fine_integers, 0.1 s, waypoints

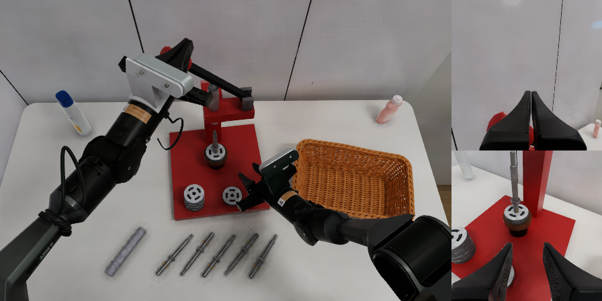R 372 -62 121, 73 52 -45, 58 -81 0, 35. L 441 61 474, 87 -47 13, -47 -88 0, 0. Camera 6 5 927, 47 -1 -88, -2 -100 0
37167,-6246,12114,-23164,-7420,-14248,3537,44137,6112,47394,18054,-4507,20521,0

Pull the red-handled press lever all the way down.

37219,-6210,12025,-23087,-7561,-14212,3462,44427,10243,41713,19584,-4070,20208,0
